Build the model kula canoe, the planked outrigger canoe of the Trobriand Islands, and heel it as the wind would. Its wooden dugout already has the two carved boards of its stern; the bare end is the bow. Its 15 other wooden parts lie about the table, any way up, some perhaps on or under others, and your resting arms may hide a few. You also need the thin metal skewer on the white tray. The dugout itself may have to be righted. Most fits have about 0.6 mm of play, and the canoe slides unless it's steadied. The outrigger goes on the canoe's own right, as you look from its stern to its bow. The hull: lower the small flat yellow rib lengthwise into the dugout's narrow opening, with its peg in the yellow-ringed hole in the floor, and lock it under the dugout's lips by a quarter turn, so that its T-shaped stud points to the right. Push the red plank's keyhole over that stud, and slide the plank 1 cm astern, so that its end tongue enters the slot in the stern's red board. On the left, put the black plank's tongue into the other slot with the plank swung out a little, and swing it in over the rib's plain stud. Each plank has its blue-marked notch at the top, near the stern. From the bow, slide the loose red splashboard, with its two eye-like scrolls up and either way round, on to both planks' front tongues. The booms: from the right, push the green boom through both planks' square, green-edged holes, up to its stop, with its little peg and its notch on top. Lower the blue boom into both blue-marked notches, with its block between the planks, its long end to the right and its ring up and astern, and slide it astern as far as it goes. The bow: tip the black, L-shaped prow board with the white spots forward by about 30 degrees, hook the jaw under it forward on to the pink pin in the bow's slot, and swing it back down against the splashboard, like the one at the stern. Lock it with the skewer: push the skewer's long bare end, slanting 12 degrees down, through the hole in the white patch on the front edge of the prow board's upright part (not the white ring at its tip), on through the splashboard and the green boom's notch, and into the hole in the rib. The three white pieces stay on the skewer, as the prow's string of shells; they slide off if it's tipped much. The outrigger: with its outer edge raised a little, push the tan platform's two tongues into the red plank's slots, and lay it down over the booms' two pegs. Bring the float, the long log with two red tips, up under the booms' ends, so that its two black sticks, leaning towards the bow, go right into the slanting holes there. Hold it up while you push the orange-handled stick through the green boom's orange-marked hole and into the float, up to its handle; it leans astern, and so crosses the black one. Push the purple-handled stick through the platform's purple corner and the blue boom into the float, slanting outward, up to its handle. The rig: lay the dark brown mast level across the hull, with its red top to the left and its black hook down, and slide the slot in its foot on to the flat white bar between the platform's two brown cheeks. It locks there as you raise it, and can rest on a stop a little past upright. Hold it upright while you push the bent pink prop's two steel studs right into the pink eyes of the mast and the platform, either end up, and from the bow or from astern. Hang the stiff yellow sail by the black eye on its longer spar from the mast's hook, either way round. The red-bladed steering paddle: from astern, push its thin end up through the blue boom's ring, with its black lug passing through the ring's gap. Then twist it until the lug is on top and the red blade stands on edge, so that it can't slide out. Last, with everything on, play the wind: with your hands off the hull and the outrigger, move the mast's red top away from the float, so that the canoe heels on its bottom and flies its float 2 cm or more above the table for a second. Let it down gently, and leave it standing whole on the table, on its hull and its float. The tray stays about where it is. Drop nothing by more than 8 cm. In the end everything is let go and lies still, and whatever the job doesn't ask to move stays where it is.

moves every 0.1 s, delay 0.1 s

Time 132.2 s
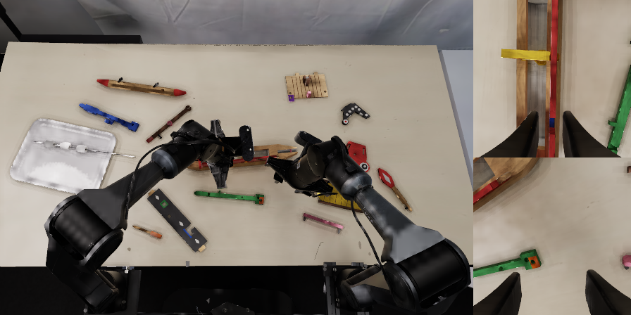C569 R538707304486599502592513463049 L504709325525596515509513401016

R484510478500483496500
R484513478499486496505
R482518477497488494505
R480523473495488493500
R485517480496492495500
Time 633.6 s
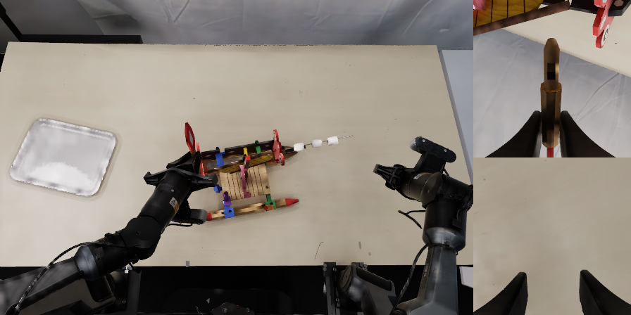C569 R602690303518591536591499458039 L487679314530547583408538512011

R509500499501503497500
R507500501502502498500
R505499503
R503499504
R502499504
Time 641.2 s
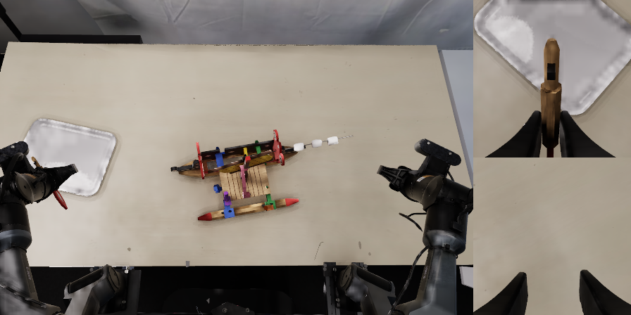C569 R605690302521590537590497456039 L396691306484590540590497544011

R475503525508490502500 L521509509493510508490
R470504526509489503500 L520510509493511510490
R467505526509488504500 L521510510494512511490
R468505523509489503500 L520510509494512511490
R466504522509489503495 L521510509496512512490
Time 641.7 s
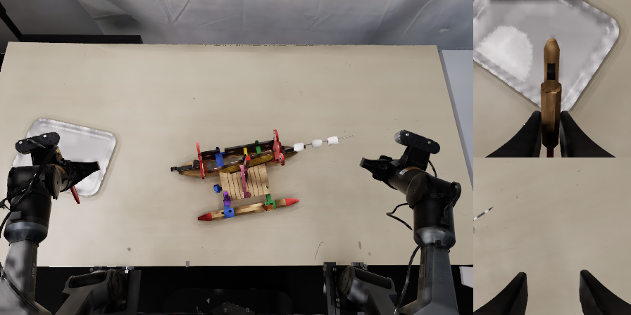C569 R594691312513586550595503470039 L407692311481590538595508530011

R463503522510489504495 L522509509497512512490
R464503521509489504500 L522508509498511512490
R462503519509490504500 L523507510499512512490
R460503517510490504500 L524507509500512512490
R460502515510491504500 L524507509501512512490
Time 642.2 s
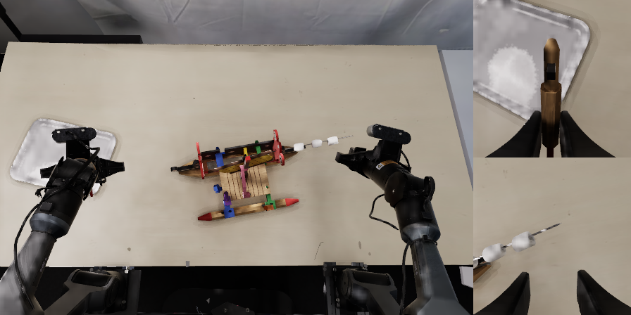C569 R579692321500578562599510487035 L418693317475587542597522513011

R460502513511491503494 L524510507500513512490
R458502511511491503494 L525513506500513512490
R459502510510492503500 L525514505499513512490
R459503506510492503500 L524517503499513512490
R458503502511493503500 L524520501499513513490
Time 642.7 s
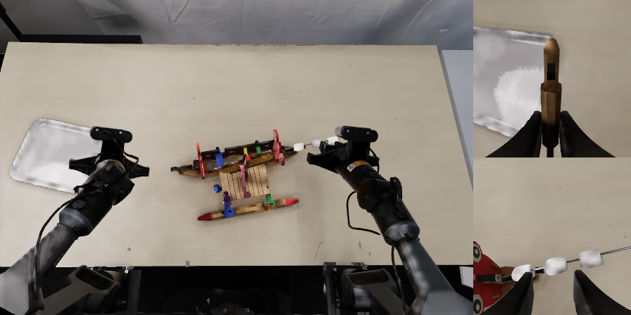C569 R561692326487568572599515504030 L431695321472583549594534497011

R460503500511494503500 L523521500499513513490
R461505495512496501492 L525523498499515514490
R462507490513497499492 L526524497499516514490
R474507490510499497500 L520521497499513512490
R484509486510501494500 L522521495500514512490
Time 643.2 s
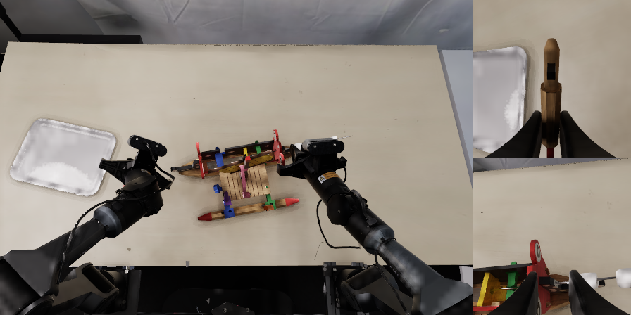C569 R543693324477554581597516517023 L443703320470579553586547479011

R488510482510501492500 L526523493501517514490
R494508486508501493500 L519518494501514511490
R501511487507503491500 L519518493501515511490
R504515485508504489500 L523520491502517512490
R505527487506503491500 L530524487503521513490
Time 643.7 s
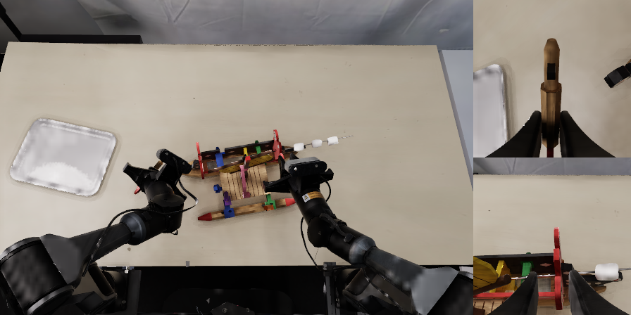C569 R537696318481546587598505519023 L454710318471575560574557464011

R507535492504502494500 L530524485503522513490
R506526496502502498500 L519516490503516509490
R502512498 L516513490503514508490
R502502499 L515513489502514507490
R503501499 L515514488502514508490
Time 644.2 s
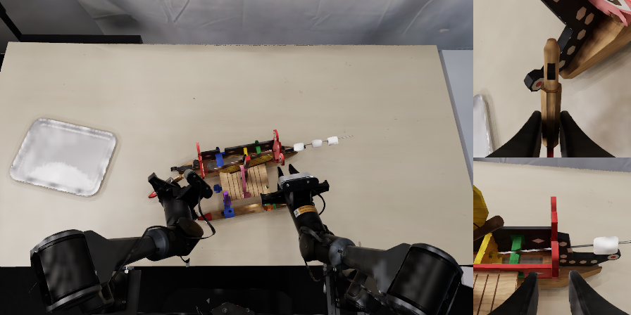C569 R538706315485543589598497518023 L466717313479570568557566450011

R503502499 L510511492502511507490
R503502499 L507509493502510506490
R503501499 L505508493502509505490
L505508493502508505490
L504508494501507505490
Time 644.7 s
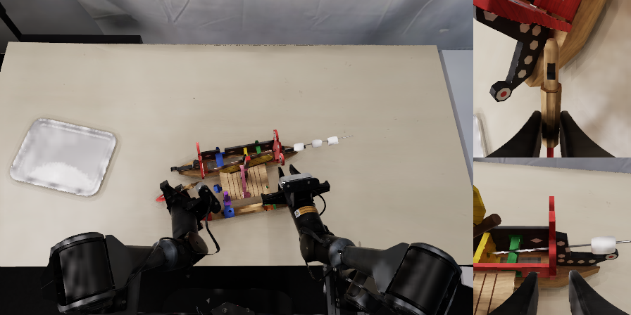C569 R538706315486543589598496518023 L471720309485568572547569445011

L503507495501507505490
L502506495501507505490
L502507495501507505490
L501506495501506504490
L499505497501505504490
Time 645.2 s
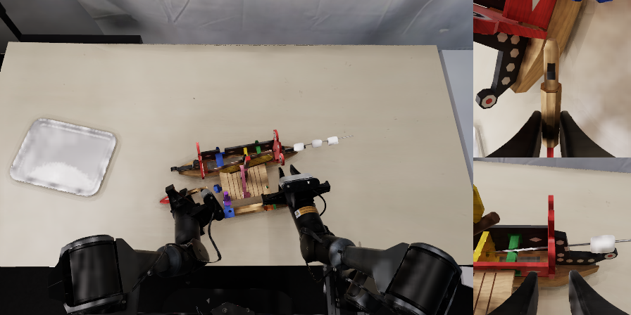C569 R539706315486543589598496517023 L474722307488567573542571443011

L498504498501503504490
L497503499501503504490
L497503499501502503490
L496502500501502503490
L496502500501502503490
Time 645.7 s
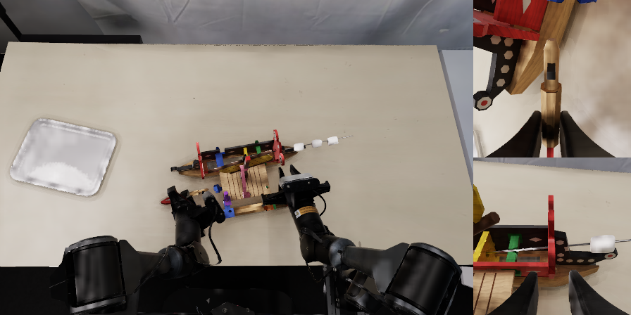C569 R539706315486543589598496517023 L475723307489567574540571442011

L497502500501502503490
L498501500
hold
L499499501
hold
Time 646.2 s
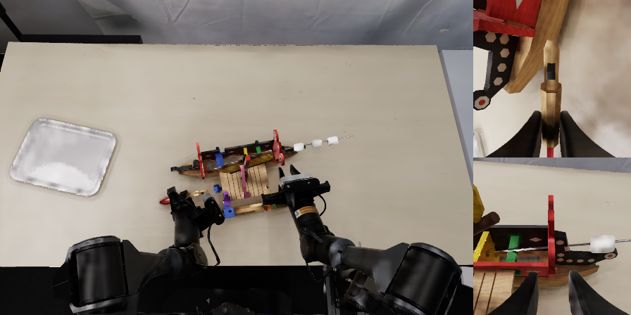C569 R539706315486543589598496517023 L474723307489566574537572442011

hold
hold
R498500507502500501500 L502499500
R497500512 L504499500
R497500515503500501500 L505499501
R496499513 L505499501
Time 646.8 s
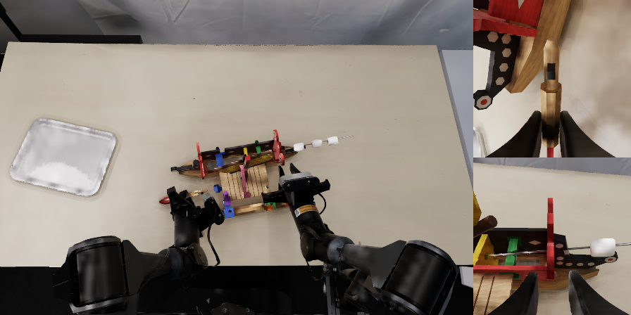C569 R539706317485542590598496518023 L474723307489565575537573442011

R496500512 L506499501
R497502511 L507499500
R497503511 L507499500
R497503511 L507499500
R497502511 L505499500
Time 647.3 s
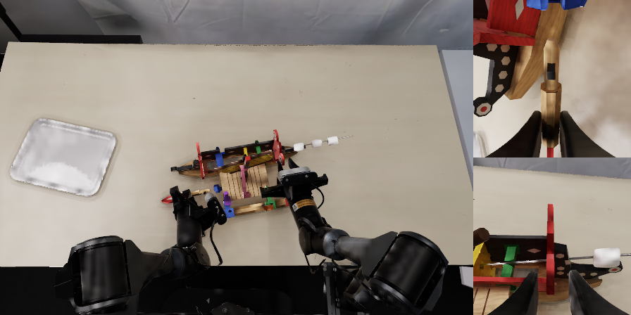C569 R538707320485541590598496518023 L476723307489565575536573442011

R497502510 L504499500
R497502508 L503499500
R498501506 L502499500
R499500505
R499500504
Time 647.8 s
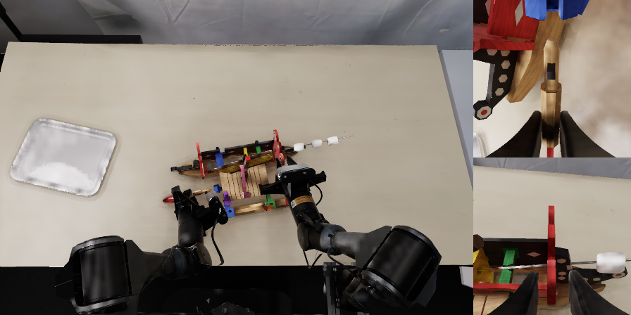C569 R537708322485541590598496518023 L477723307489565575536573442011

R499500504
R498500504
R499500503500501501477
R499500502500501501477
R500500501500501500492
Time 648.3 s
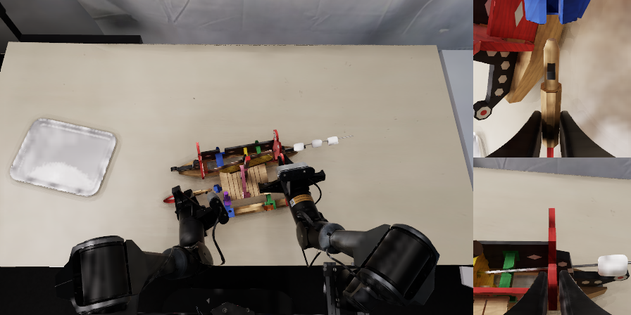C569 R537708323485540590598497518007 L477723307489565575536573442011

R501500500500500500495
R501500500500500500495
R501500500500500500495
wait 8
L501500500
L502499500
L503498499499499500490
L503498499
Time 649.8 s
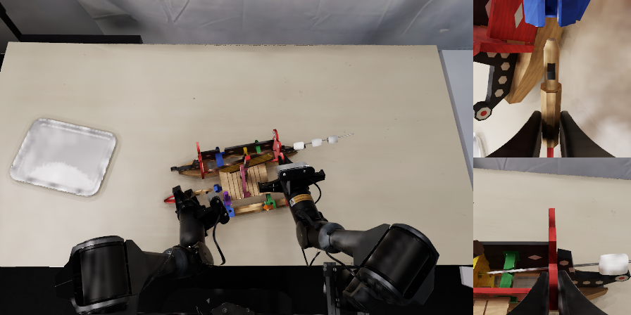C569 R537708323485540590598497518005 L478723307489566575537573442011

L502498500
L502497500
L503497500
L503497500
L504498500
